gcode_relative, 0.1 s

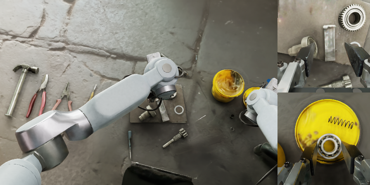R 622 -339 25, 38 -18 -91, -43 -90 0, 38. L 531 21 88, 14 -2 -99, 47 -88 8, 47. Camera 109 -4 1187, 36 9 -93, 24 -97 0

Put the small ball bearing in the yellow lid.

T1 G91 G1 X1.6 Y-0.9 Z-2.6 A0.0 B0.0 C0.0 S0.0
T2 G91 G1 X-0.3 Y-3.1 Z-1.3 A-0.1 B0.7 C0.8 S46.4
